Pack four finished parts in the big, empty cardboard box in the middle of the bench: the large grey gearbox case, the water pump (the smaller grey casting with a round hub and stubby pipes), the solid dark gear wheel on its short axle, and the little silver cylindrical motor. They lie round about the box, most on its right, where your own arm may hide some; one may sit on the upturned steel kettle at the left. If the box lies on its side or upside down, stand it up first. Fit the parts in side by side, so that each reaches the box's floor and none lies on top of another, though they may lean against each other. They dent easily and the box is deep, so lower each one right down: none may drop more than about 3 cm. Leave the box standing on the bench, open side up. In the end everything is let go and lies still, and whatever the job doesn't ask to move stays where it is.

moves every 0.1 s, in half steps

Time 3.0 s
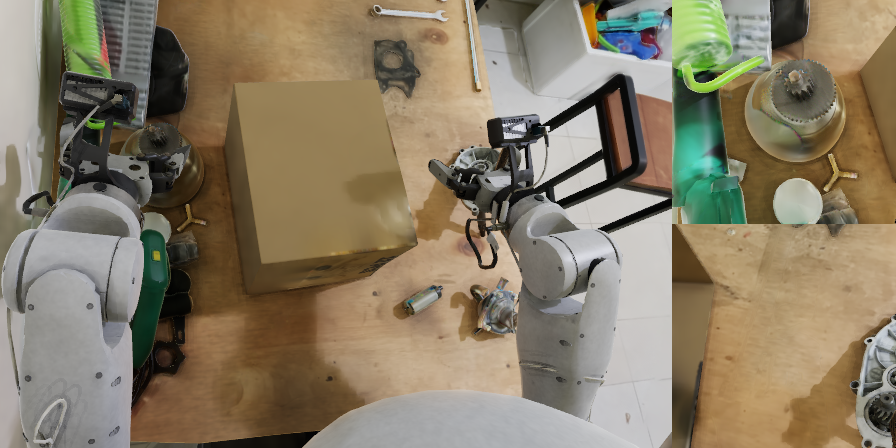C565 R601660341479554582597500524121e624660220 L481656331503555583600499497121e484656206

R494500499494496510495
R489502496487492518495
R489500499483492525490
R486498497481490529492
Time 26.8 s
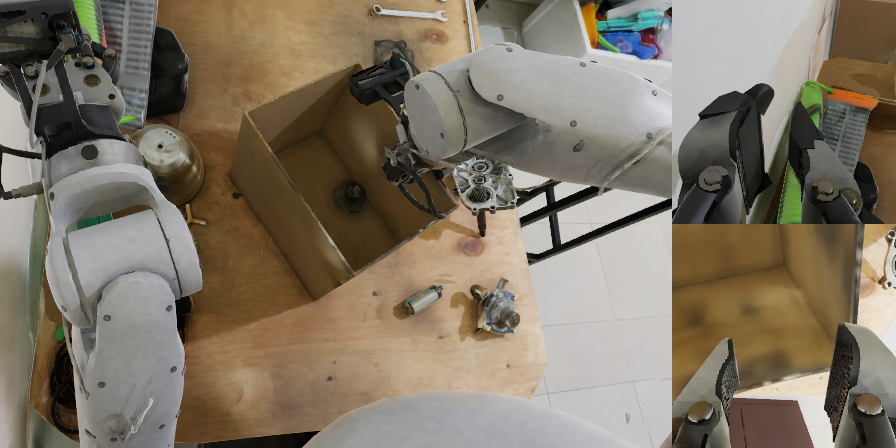C565 R572646324521596518585473545048e632571291 L464604335459500591591500541008e493657216

R540484458473512478505
R539492456479518493500
R536496461485526505500
R538502455485532514500e561494477
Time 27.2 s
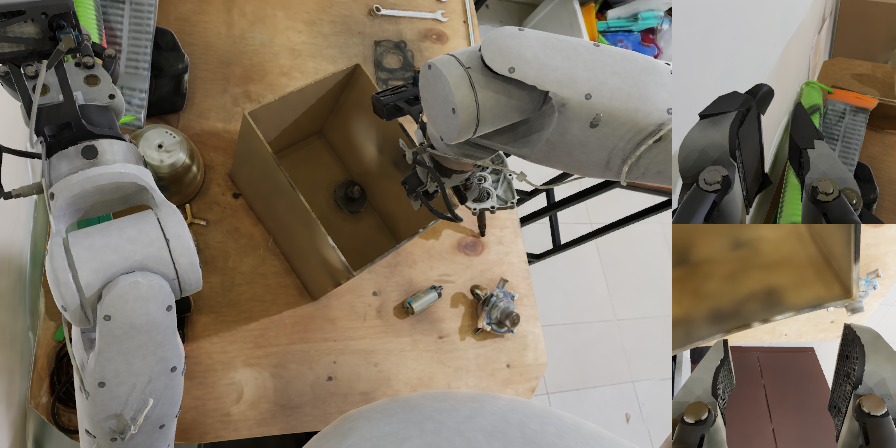C565 R580644315528596499589475538052e632563288 L464604335459500591591500541008e493657216

R539506451485532519500e573498473
R545508454487532518500
R546514452487534518500
R541524452485534519500
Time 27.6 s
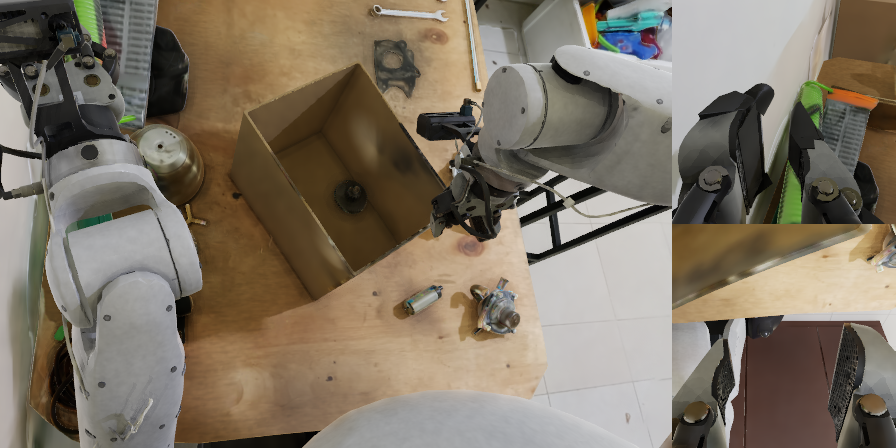C565 R587647304513598484598490519052e647565283 L464604335459500591591500541008e493657216

R541530457485534519500
R541536468491534516500
R538542473493534512500
R533544479501536505500
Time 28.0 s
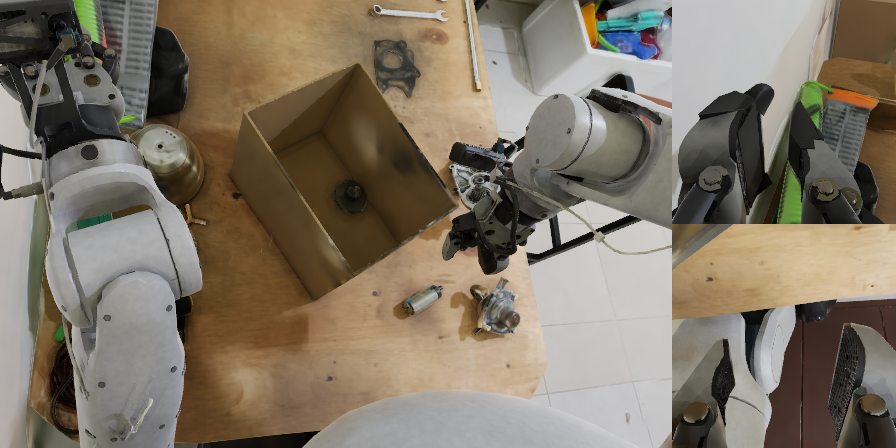C565 R595656296494597475600504491052e660568274 L464604335459500591591500541008e493657216

R528546484510538499500
R529550489514536496500
R528554491514536496500
R524560491511536497500e523522483
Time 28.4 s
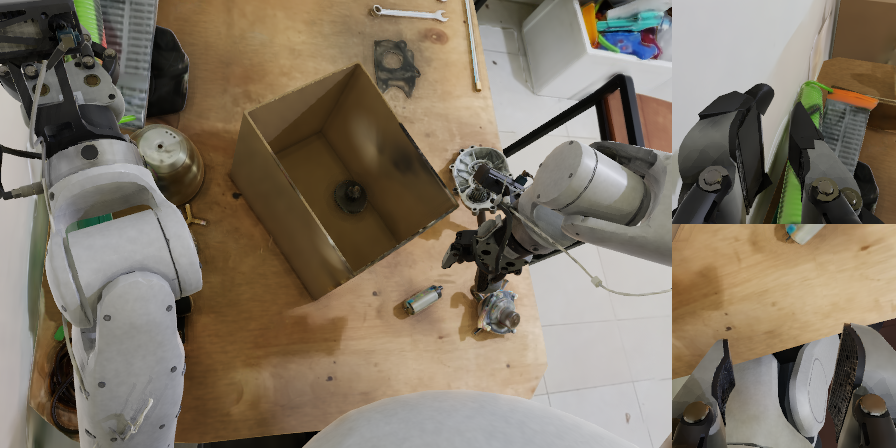C565 R600667294491599488594504465052e665567269 L464604335459500591591500541008e493657216

R520564493511536497500
R520568493510536499500
R518568492507534500500
R512542491503522499500e490494510
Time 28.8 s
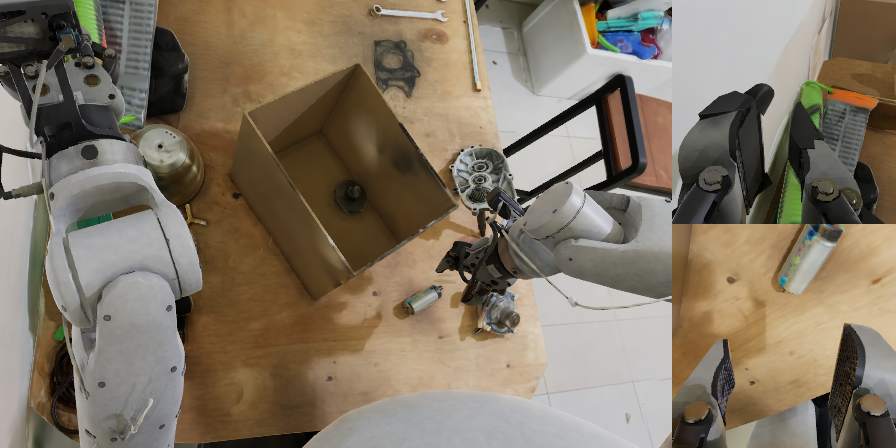C565 R603680294490599497582507444052e668573268 L464604335459500591591500541008e493657216

R509536492504516498500e482484515
R514534503509518496500
R513536498505518499500
R508530493503514499500
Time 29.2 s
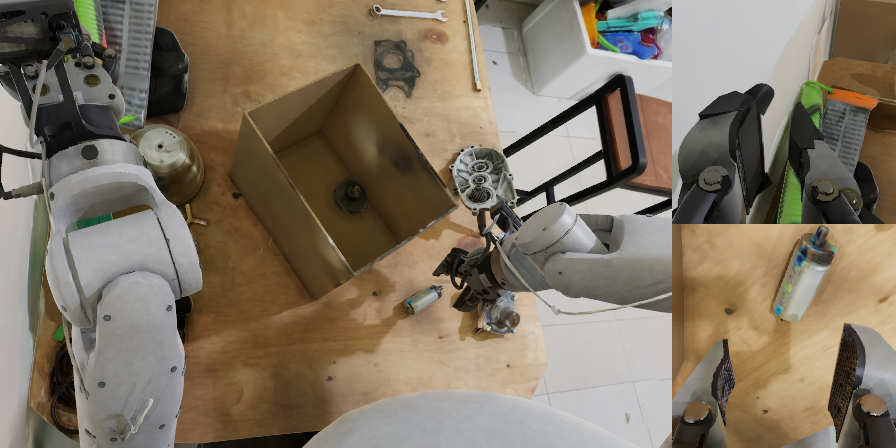C565 R604687294491600504575509434052e666573270 L464604335459500591591500541008e493657216

R506524497503512499500e492504509
R505520499501510498500e492502509
R507516500501506498500
R504514500503506499500
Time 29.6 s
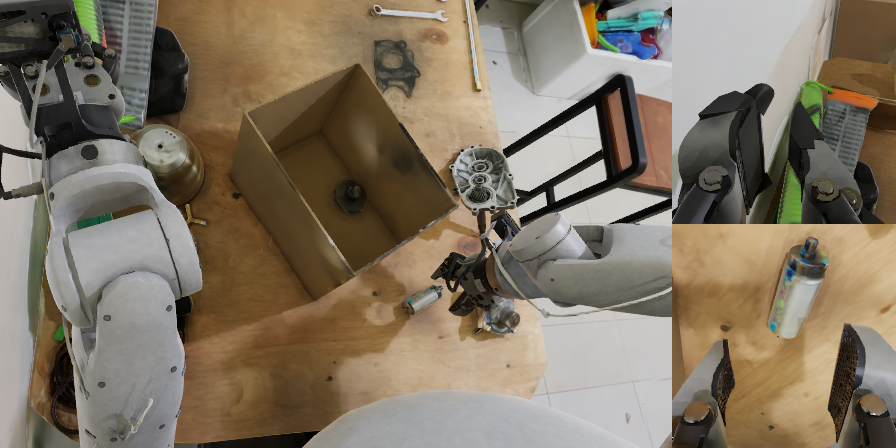C565 R605691294492599506571510430052e666575271 L464604335459500591591500541008e493657216

R504514500503508499500
R503514499503508499500
R503510499503506499500
R503504499
